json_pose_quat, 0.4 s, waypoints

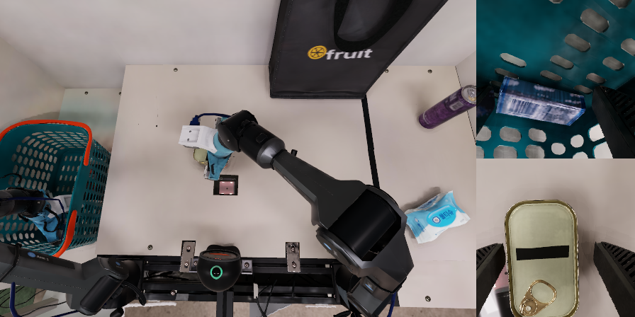R 323 74 185, 10 32 -94, 99 -16 5, 84. L 133 600 20, -18 31 -94, -89 -46 2, 93. Camera 118 -10 844, 28 2 -96, 1 -100 -1
{"right": {"position": [0.323, 0.074, 0.185], "rotation": [0.092, -0.746, -0.643, -0.144], "gripper": 0.084}, "left": {"position": [0.133, 0.600, 0.020], "rotation": [0.085, -0.840, 0.511, 0.158], "gripper": 0.093}}

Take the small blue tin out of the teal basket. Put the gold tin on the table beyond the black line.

{"right": {"position": [0.319, 0.073, 0.175], "rotation": [0.092, -0.747, -0.645, -0.131], "gripper": 0.012}, "left": {"position": [0.134, 0.604, 0.022], "rotation": [0.089, -0.840, 0.510, 0.161], "gripper": 0.043}}
